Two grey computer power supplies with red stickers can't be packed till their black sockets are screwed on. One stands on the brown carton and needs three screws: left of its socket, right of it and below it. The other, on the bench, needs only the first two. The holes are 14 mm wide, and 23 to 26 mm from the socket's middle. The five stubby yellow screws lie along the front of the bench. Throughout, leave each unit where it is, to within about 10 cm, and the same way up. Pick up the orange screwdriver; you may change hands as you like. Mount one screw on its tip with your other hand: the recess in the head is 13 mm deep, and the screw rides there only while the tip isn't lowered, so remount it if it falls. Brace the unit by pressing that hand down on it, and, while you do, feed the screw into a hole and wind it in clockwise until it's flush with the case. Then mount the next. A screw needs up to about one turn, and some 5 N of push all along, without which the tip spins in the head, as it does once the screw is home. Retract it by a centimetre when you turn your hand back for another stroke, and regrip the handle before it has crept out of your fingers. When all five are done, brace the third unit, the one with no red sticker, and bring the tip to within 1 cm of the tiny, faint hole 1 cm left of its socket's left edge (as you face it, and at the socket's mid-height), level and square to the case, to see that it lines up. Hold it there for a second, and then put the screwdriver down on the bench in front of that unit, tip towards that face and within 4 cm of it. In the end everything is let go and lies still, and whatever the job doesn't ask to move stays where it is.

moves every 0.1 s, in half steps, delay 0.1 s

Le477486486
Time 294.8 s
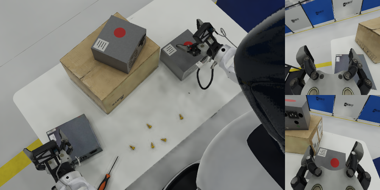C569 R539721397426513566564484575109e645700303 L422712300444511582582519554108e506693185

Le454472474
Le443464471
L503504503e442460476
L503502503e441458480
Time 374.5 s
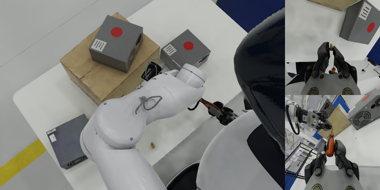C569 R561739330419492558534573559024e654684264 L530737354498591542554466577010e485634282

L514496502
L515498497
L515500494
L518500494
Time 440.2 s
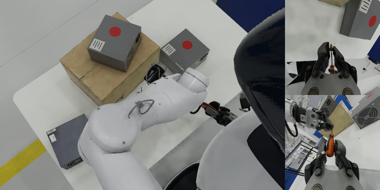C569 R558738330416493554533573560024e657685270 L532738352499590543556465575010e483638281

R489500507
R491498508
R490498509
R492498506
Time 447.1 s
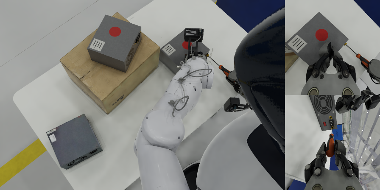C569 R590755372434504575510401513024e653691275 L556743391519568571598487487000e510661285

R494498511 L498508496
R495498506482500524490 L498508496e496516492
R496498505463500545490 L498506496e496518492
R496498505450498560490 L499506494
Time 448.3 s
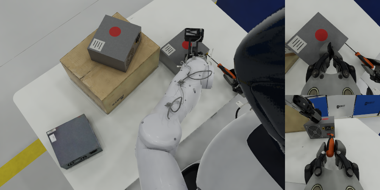C569 R586754372432500574573516567024e651693279 L556743391518567572598487487000e510663283

R497500503438500571490 L498506496
R497500503438500571490 L498506496
R497500503438500571490 L498506496
R497500503438500571490 L498506496
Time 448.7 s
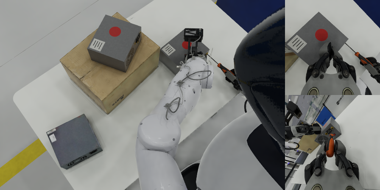C569 R586752372433499574547577544024e652694280 L556743391519567572598486487000e510664283

R497500503437500573490e537486549 L500506497
R497500500461498543490e528490539 L500506497
R497502497485498518490e516494521 L498506496
L499506494
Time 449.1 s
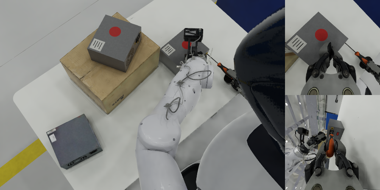C569 R586751373434498575514598515024e656692286 L556743391518567572598486488000e510664283

L499506494
L498506496
L498506496
L498506496
L498506496
L498506496
L499506494
L498506496
L498506496
L498506496
R504500498500498500490 L498506496
R507500495500496500490 L498506496
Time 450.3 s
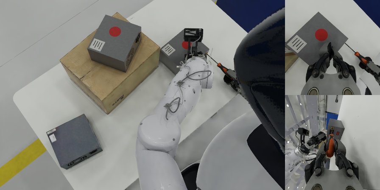C569 R586751373434498575513598514024e656692287 L556743391518567572598486488000e510664283

R509502492 L498506496
R510502491498496499490 L498506496
R506502492518498478490 L498506496
R503500497539500457490 L498506496
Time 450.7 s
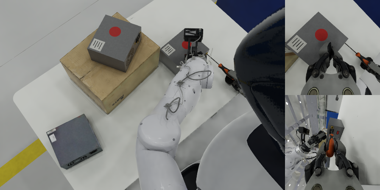C569 R587752371431498573516597518024e657692287 L556743391518567572598486488000e510664283

R504500501553502443490 L498506496
R506498505562502435490 L498506496
R506498505569504430490 L498506496
R506496505571504427490 L498506496
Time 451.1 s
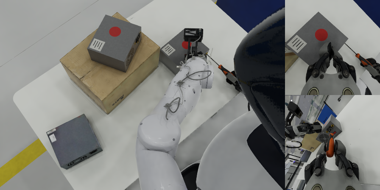C569 R587754370430500571552569551024e652693280 L556743391518567572598486488000e510664283

R505492504571502427490 L498506496
R503492503567502431490 L498506496
R503494500566500433490 L498506496
R502494501566500433490 L498506496
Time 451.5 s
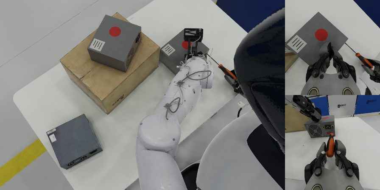C569 R588755371431501572572500569024e651693279 L556743391518567572598486488000e510664283

R502494501566500433490 L498506496
R500494500565500432490 L498506496
R500494497565500432490 L498506496
R500496497565500432490 L498506496
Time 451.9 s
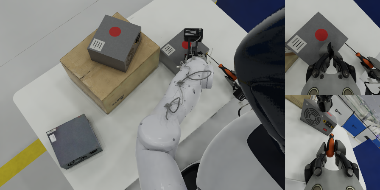C569 R589756373432501573554433552024e653692279 L556743391518567572598486488000e510664283

R500496497565500432490 L498506496
R500496497563500433490 L498506496
R496498502535500464490 L498506496
R492498506506500492490 L498506496
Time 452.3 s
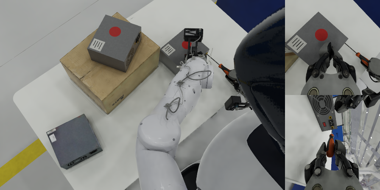C569 R590755373432502573512402513024e654692279 L556743391518567572598486488000e510664283

R494498508 L498506496
R491498508 L498506496
R492498509e484510494 L498506496
R495498506481500523490e492506501 L498506496
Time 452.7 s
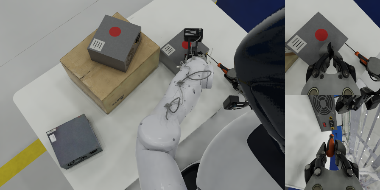C569 R589755375432502573510401512024e653692279 L556743391518567572598486488000e510664283

R497498503460502545490 L501506496
R497498503447500557490 L501506496
R497498503439500567490 L501506496
R497496503437500570490 L501506496
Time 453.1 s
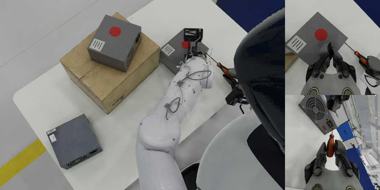C569 R587756375432502573542419542024e653693280 L556743391518567572598486488000e510664283

R497496503437500570490 L501506496
R499496504437500570490 L501506496
R499498504437500570490e503504513 L501506496
R500498503437502570490e501502511 L501506496
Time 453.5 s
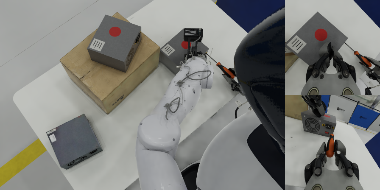C569 R586755374431501572570479568024e652693281 L556743391518567572598486488000e510664283

R500498503437500570490 L501506496
R499498504437500570490 L501506496
R499500504437502570490 L501506496
R499500504435502568490 L501506496
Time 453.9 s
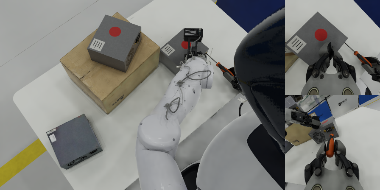C569 R585753373430499572562550561024e652694282 L556743391518567572598486488000e510664283

R501498506437500567490 L501506496
R502498504438500568490e530490536 L501506496
R500500503434500570490e539484550 L501506496
R499502502459500544490 L501506496
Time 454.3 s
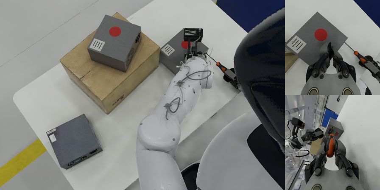C569 R585752374431498573526593527024e653694285 L556743391518567572598486488000e510664283

R498502499481498520490e512494517 L501506496
L501506496
L501506496
L501506496
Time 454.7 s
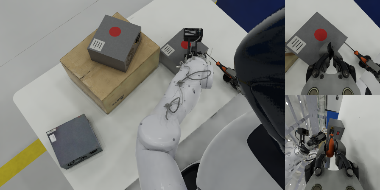C569 R585751374431498573512598515024e656692289 L556743391518567572598486488000e510664283

L501506496
L501506496
L501506496
L501506496
L501506496
L501506496
L501506496
L501506496
R505500494 L501506496
R513500487 L501506496
R522500477 L501496496
R529500472 L501486496
R520500483517502480490 L496468489496494499540
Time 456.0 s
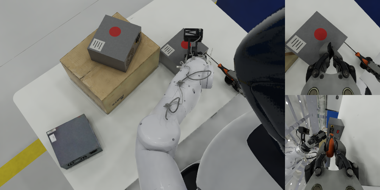C569 R588752371431498572512598514024e657692287 L556743390518568571598486488000e509664283

R509500495535502461490e470510452 L493450486495488496540
R507496504548504452490e458516450 L490442474494480492532e449494489
R512496507557506444490 L488446461491472490513e449504483
R502490504539504462490 L490448453490470487500
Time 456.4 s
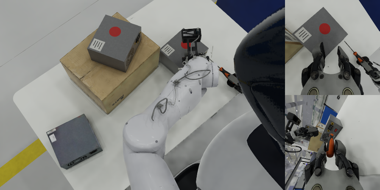C569 R588753368429500571539583539024e653693280 L553737384511573567599483502040e501662282

R494486498518502484490 L491450451489470485500
R476480482516498487490e514490496 L487450453489470485500
R465480471521496481490e518486491 L486450457490470487500
R452476460524492478490 L488458459492470488500
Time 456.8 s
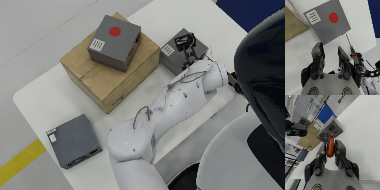C569 R585751367430499571553566553024e651693276 L550730372505580560593475526041e493661279

R452474460526492478490 L470456457491468495500e478376533
R451474459526492478490 L463466451490464497500e478398521
R452474460525494476490 L462472445488464495500e480424509
R452472460524494478490 L467480446489468494500e477454499
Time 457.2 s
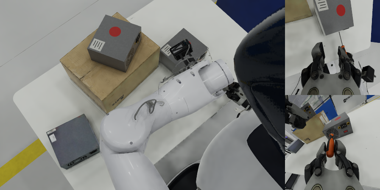C569 R575748359425500566560544567024e651690272 L548727363500585553584471546041e490649282

R451470459525492479490 L473484457494474495500
R452472460526494478490 L486488470497480495500
R451472459526494478490 L496492473496482492500e487492494
R449472458524492478490 L497490479496484492500e490478500
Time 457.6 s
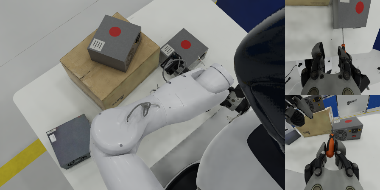C569 R564744351422502563562519576024e651688267 L542728352494589545571473565041e485645281

R451474459524492478490 L490488487498488496500
R453474463524494478490 L491488490501490496500
R459476468521494481490 L496488492501490496500e497470503
R469480474515496489490e507492498 L501488498501492496500e505458509
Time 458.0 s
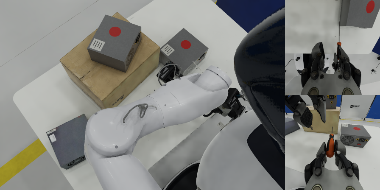C569 R555740344419505559559495581024e651686264 L540729345493592539563474573041e483642280

R477486478510496491490 L498484506
R478490479512494489490 L502488504504498498500
R482488485510496491490 L505490504e509468508
R487490487508498494490 L501488508504498498500e512460510
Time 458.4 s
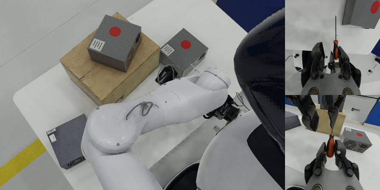C569 R549738340418507557555482581024e652685264 L539729343493593537559474577041e484637281

R489490488507498495490 L501486511
R492494491 L505488509504500501500
R491494492504500495490 L509490505504500498500
R491494492505500494490 L507490504503498497500e507476504
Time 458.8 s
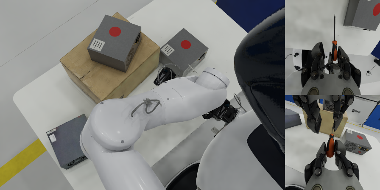C569 R547736338418508556554477581024e652685263 L538729342492593536557475578041e485632282

R491490490505498497490 L506490502e507472504
R495494493 L504486511506502499500
L508488512
L508488512
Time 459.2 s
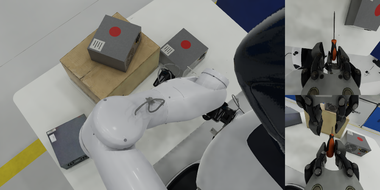C569 R546736337418508556552474581024e652685263 L538729340492594535555475580041e485629283

L507488514
L507488514
L507492511
L503496505
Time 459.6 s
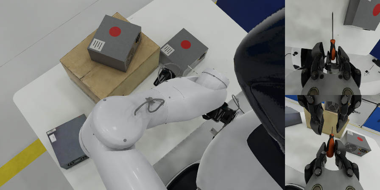C569 R546736337417508556552474581024e652684263 L538728341493593536555474579041e485629282

L503498503
hold
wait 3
L499508504
L499518507502500501500
